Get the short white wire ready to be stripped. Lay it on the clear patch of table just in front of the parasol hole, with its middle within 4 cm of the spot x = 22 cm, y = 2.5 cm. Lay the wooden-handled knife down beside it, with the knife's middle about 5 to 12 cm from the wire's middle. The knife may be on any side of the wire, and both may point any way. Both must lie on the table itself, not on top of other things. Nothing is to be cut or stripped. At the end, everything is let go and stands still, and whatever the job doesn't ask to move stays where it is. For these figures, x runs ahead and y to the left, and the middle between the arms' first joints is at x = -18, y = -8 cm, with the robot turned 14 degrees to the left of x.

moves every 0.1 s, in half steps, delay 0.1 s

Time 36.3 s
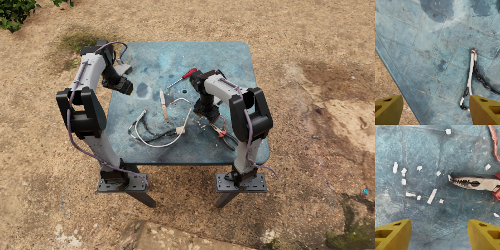C561 R519701369505600494579492439054 L423684395506599513593500463060

R501444514515498509500
R493462512510498507500
R491466513510500507500
R491466513510500507500
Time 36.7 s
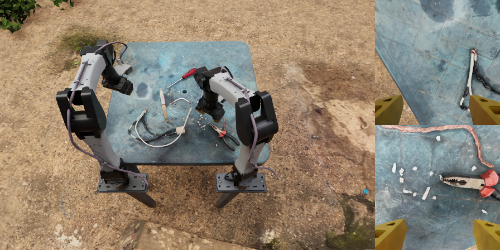C561 R521697368504600496579494439059 L423684395506599513593500463060

R491466513510500507500
R493470510508500506500
R496480506506500504500
R498492502
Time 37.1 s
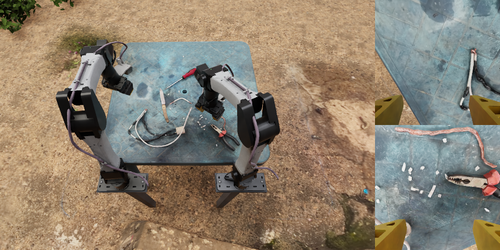C561 R520693370501600499579499439059 L423684395506599513593500463060

hold
hold
hold
R496520496498516500483
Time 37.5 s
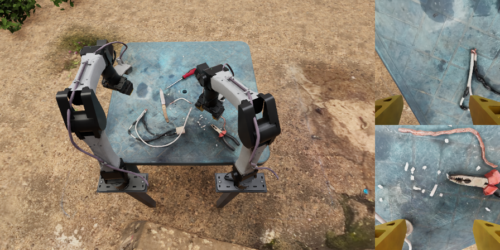C561 R520693370501600500579500439059 L423684395506599513593500463060

R490540495498530500483
R487560489496544498474
R491576476492548496482
R495564476490538497492
